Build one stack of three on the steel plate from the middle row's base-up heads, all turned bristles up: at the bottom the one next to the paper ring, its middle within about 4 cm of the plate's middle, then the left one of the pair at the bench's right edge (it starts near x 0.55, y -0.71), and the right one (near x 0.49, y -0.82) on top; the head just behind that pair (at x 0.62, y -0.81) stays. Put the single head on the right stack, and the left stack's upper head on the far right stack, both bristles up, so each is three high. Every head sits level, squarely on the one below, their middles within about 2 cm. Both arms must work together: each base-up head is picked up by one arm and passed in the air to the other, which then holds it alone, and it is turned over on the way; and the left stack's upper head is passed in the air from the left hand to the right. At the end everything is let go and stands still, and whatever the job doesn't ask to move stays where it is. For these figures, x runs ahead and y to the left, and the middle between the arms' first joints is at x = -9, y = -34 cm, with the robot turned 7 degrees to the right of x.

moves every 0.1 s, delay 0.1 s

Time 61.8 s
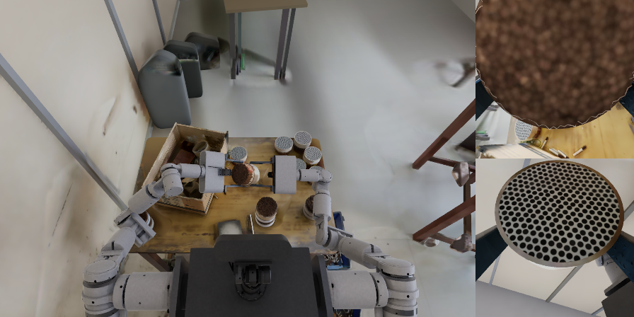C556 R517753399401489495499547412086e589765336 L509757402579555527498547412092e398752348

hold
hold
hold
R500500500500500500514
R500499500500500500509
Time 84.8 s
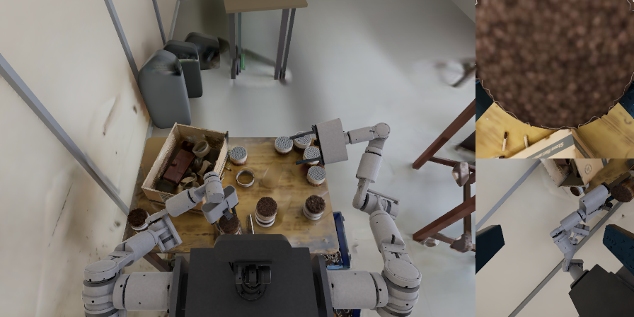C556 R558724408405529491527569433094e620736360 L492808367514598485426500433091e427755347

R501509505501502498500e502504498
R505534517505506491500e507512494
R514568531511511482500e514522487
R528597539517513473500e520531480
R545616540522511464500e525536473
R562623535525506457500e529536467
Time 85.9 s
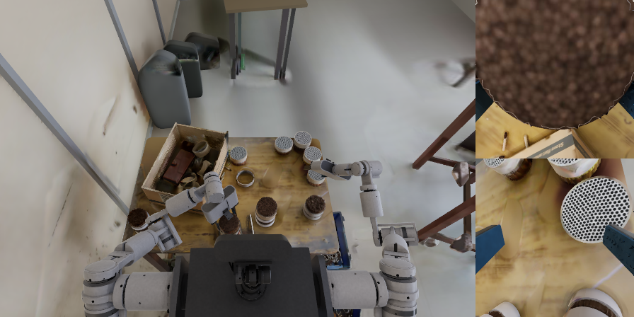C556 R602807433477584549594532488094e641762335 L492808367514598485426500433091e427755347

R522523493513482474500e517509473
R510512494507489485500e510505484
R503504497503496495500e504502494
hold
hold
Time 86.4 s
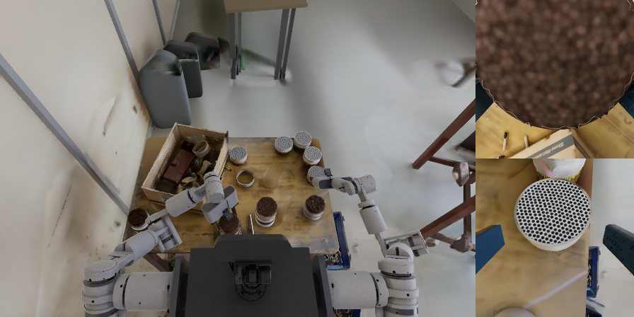C556 R610816431492580560599500513094e648766324 L492808367514598485426500433091e427755347

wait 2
R500506500 L500503500
R499512501 L500505500
R499513500 L500505500
R499511500 L500505500
R499511500 L500504500
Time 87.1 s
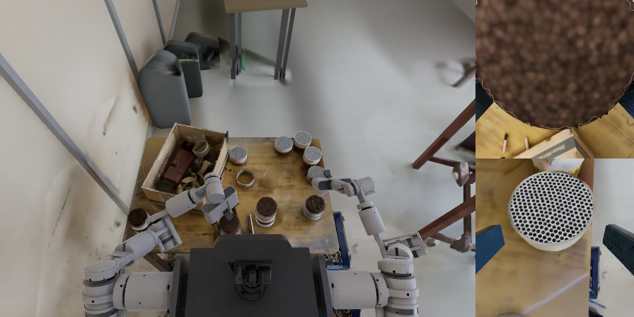C556 R610820431492579560599500512094e648768323 L493810367515598485426501433091e427756347

R499510500 L500504500
R499508500 L500504500
R500506500 L500503500e505504496
R499504503 L500502500e505504496
R499503505 L501502500
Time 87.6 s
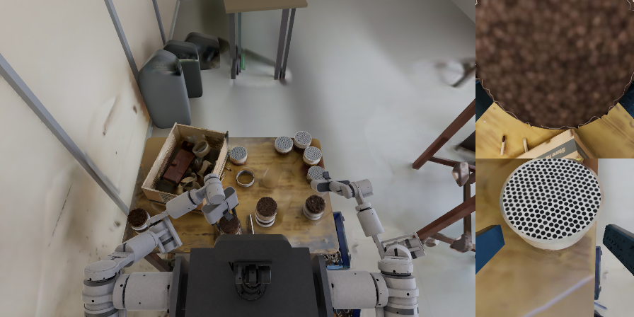C556 R610824432492579560599500512094e646769322 L492812368514598485426501433091e427757346

R499502505
R499502505 L500501500
R499502504 L500502499
R499502504
R500502503 L500501500
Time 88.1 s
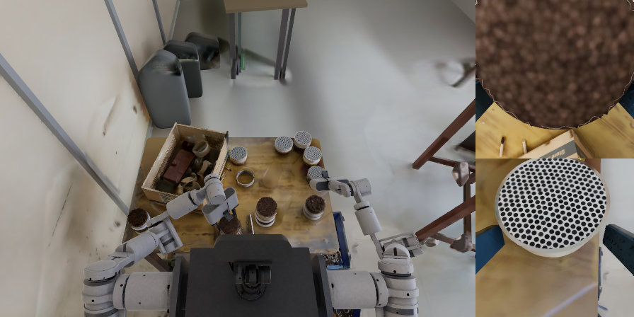C556 R610826434492580560599500512094e645769324 L492812367514598485426500433091e428757345

R500501503
R500501503 L500501500
R499501503
R499501502 L500501500
R500501502
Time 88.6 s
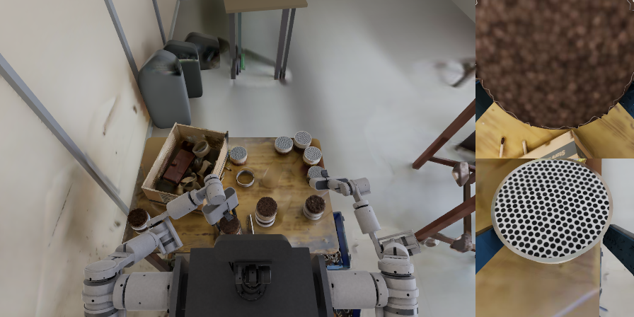C556 R610826435492580560599500512094e644768325 L492813367514598485426501433091e428758345

R500501502 L500501500
R499501502 L500502500
R499501502
R500501502
R500501502
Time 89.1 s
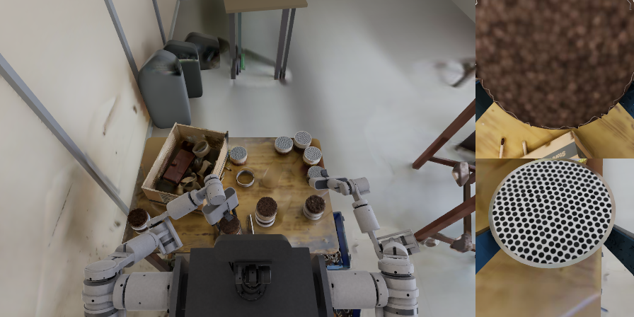C556 R609827436492580560599500512094e643768326 L492813367514598485426501433091e428758345

R500501503 L500501500
R499501503 L500502500
R499501502
hold
hold
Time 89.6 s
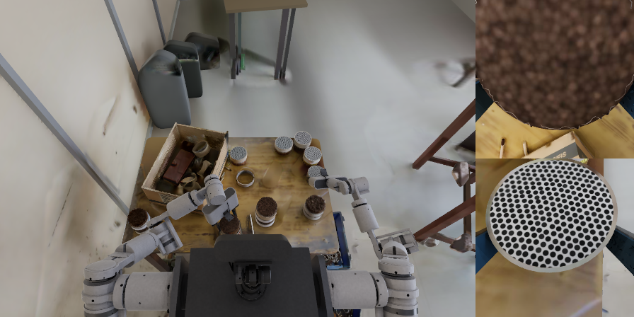C556 R609828437492580560599500512094e642768326 L493813368515598485426501433091e428758345

hold
hold
R500500500500500499495 L500500500500499500514
R500500500500500499495
R500500500500500500492
R500500500500500500492
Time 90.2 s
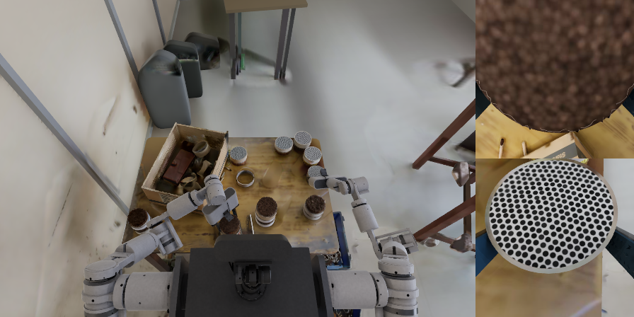C556 R609828438493579560599499513090e642768326 L493813368515598485426501433093e428758345

R500500500500500500492
R500500500500500500495
R500500500500500500495
R500500500500500500506
hold
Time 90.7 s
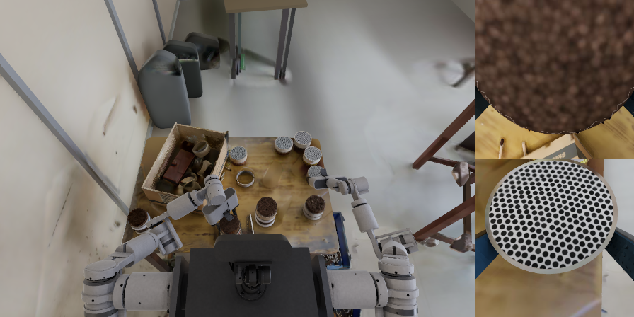C556 R609828438493579560599499513088e642768326 L493813367515598485426501433093e428758345

hold
hold
R500498500 L496502504
R500497500 L493504508
R500497500 L493504508
R500493500 L493497507
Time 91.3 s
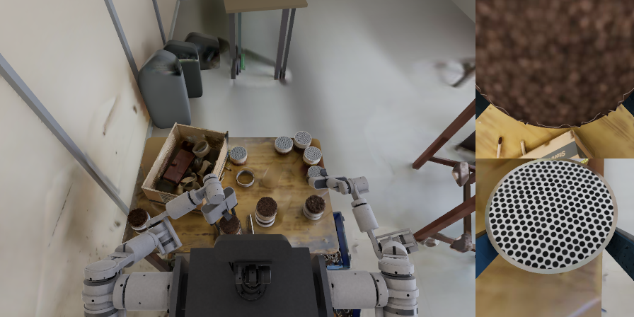C556 R609827437493580560599499513088e642768327 L491815369515598485426501433093e426757345

R500488500 L493491508
R500481501 L493478508
R500475501 L494467507
R490465490494501506500 L495465510501497496500
R480459478489502512500 L496468514501494492500
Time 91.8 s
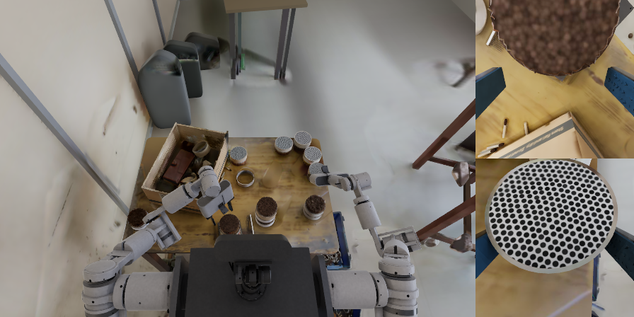C556 R608818436492581558599501513088e644765329 L488805373516598485427502432093e424753349

R476455475488502514500 L494470515501493490500
R476456475487502514500 L495469514502493490500
R476455476487502515500 L495469514502493490500e479494505
R475455475488502515500 L495469515502493490500e478493505
R475456475488501514500 L494469515502493490500
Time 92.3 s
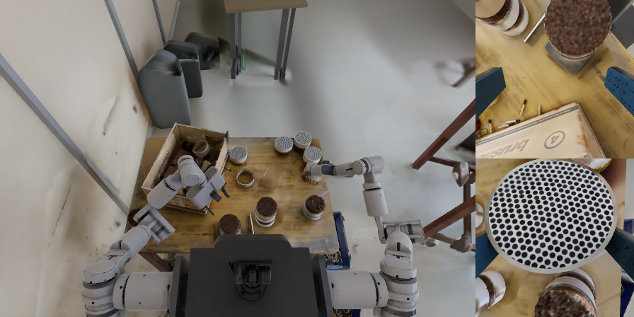C556 R596795423472588539596529504088e644757338 L485788380534593491438516423093e416751351

R475456475487501514500 L495469514502493490500
R475455475487502514500 L495470514502493490500
R475455475488502514500 L495469514502493490500
R480464480490501512500 L496475512501494492500
R485472485493501509500 L497481509501496494500
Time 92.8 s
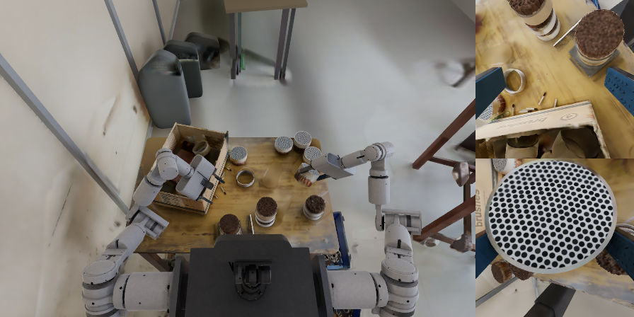C556 R583773409451585520585552491088e641750346 L482772388551586500452528417093e409750351

R492485492496501505500 L499490505501498497500
R497496498 L500498501
hold
hold
hold
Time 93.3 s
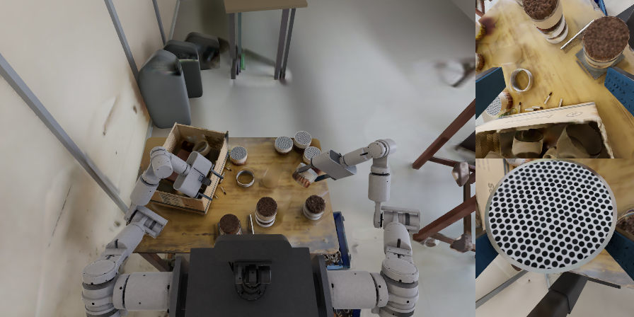C556 R580767406446582516582556487088e639748348 L482768390555584502456531416093e409750350

hold
L510498504500498496500e505505497
L533492514502493487500e519517489
L552485525504487478500e533529479
L554480531504482474500e540533472
L541480530503482477500e537528472
L523486521501488485500e525517481
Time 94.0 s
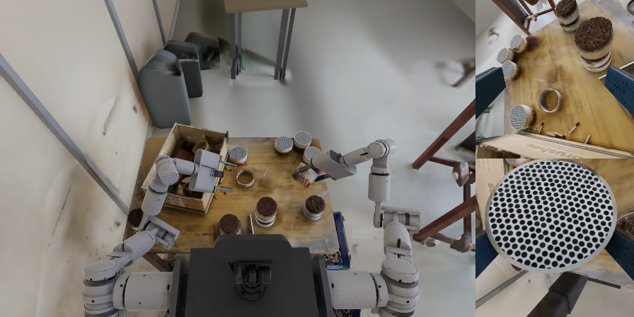C556 R580767406446582516582556487088e639748348 L501761401576562520486546412093e420760343

L509495508500495494500e511506492
L502499501
hold
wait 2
R491500499498500503500e495503500
R468498498491502514500e480510501
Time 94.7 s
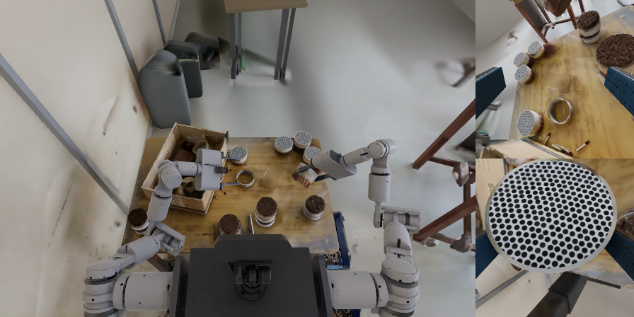C556 R580767406445582515581557487088e637749348 L505759405579555527498547412093e426764339

R439493495482505527500e461519500
R418486491474506537500e445524497
R409477489467505543500e435524493
R412470488461505546500e430520488
R423466490459504544500e432516484
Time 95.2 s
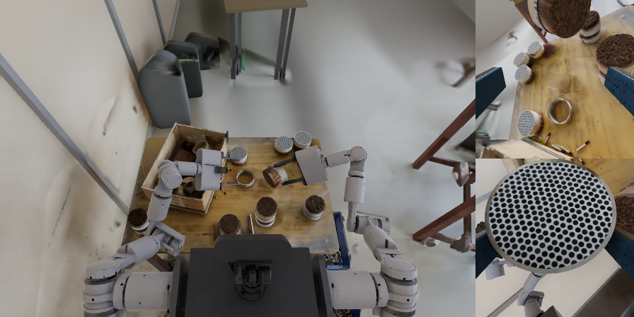C556 R543760402408538494535577447088e614758347 L505759405579555527498547412093e426764339

R438468493462502539500e440509483
R455475495470500530500e453504485
R475485497482499518500e472501491
R491493499493500507500e489500496
R498498500
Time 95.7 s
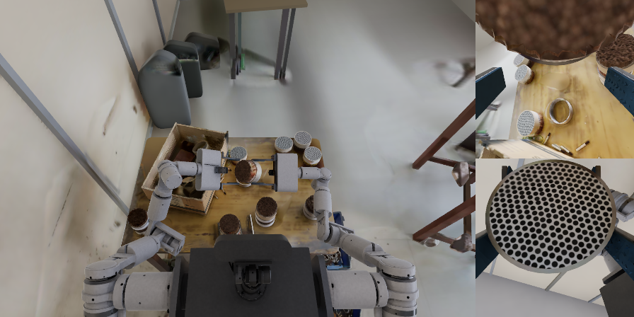C556 R519748399402482491499547412088e590762339 L505759405579555527498547412093e426764339

hold
hold
hold
L506493497
L513486493
L513486493e491492510
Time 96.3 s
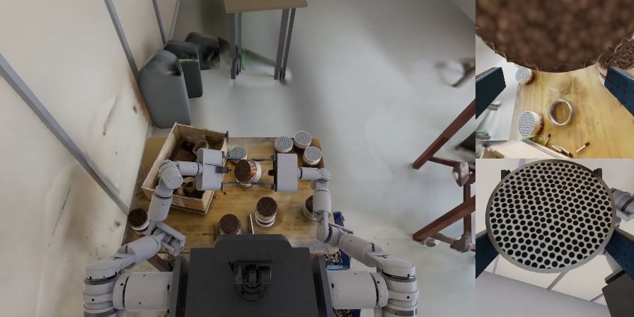C556 R519748399402481491499546411088e589763339 L506757405579554527498547412093e427763339

L511488494e484492511
L506492496
L506494497
L503497499e492496505
Le490497504
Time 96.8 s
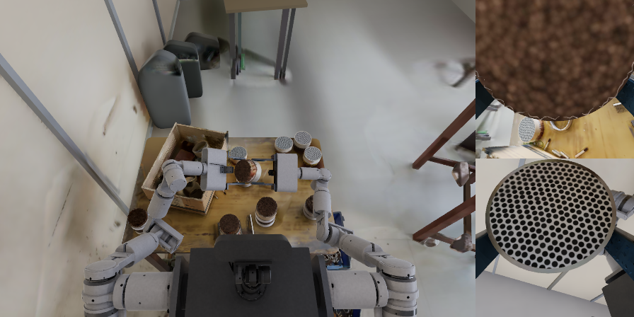C556 R519748399402481492499546411088e589763339 L511752402579555527498547412093e425760342

hold
hold
L500500499500500500495
L500500499500500500495
L500500500500500500492
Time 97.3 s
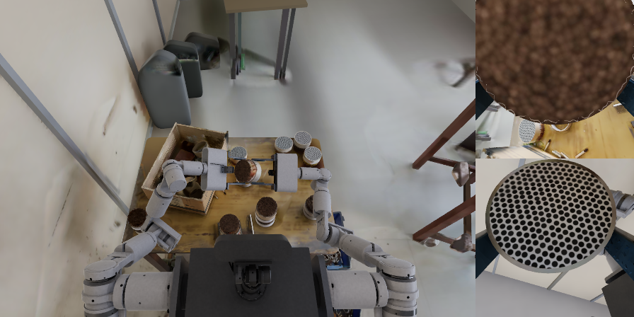C556 R519748399402481491499547412088e589763339 L511752402579555527498547412093e422760343

L500500500500500500495
L500500500500500500495
L500500500500500500506
hold
hold
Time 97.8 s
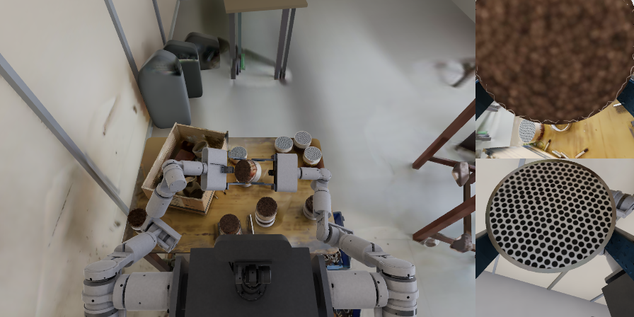C556 R519748399402481491499547412088e589763339 L511752402579555527498547412093e422760343

hold
R500500500500500500514
R500500500500500500506
hold
hold
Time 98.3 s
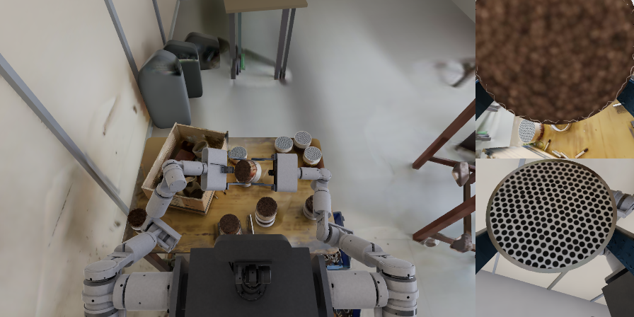C556 R519748399402481491499547412094e589763339 L511752401579555527498547412093e422760343

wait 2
R506496497
R512491495
R521484491
R528480488
R522485496509497499500
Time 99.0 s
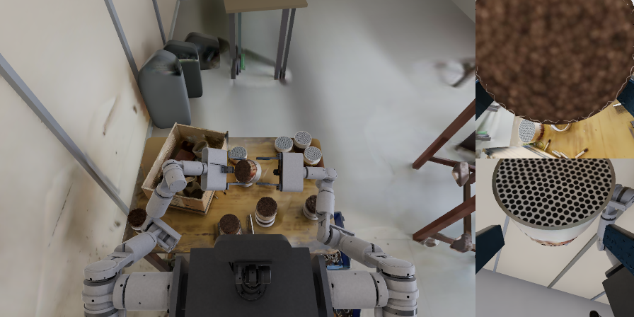C556 R524744397402481492499546411094e590764338 L511752402579555527498547412093e422760343

R514491504516495498500
R512491507518495497500e525477528
R511491507518494496500
R512491507518494496500
R512491507518495497500
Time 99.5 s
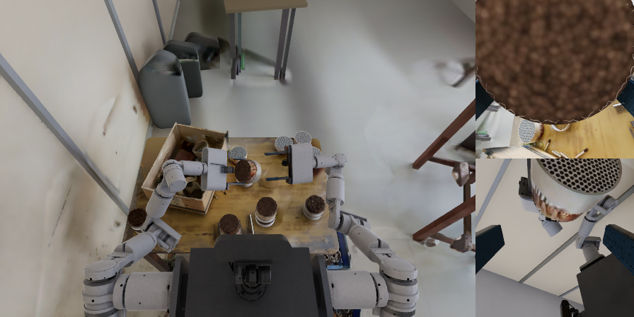C556 R532737398403487480507567426094e600755348 L511752402579555527498547412093e422760343

R509493506514496498500
R507495505511496498500
R504498503506498498500
R502498501
hold
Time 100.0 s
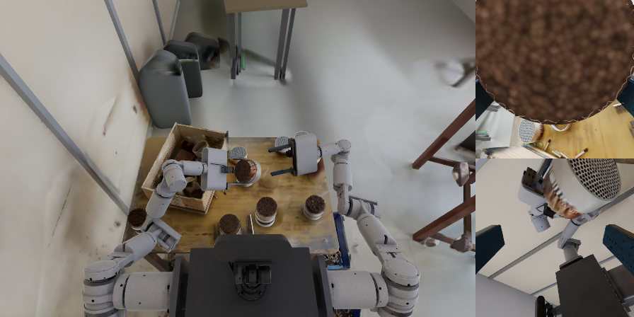C556 R537734401404497471514583446094e607742358 L511752402579555527498547412093e422759344

hold
hold
L504511490499504505500e501497503
L508539466497515518500e504488510
L500567441495526532500e507479517
L477579430493532542500e510473520
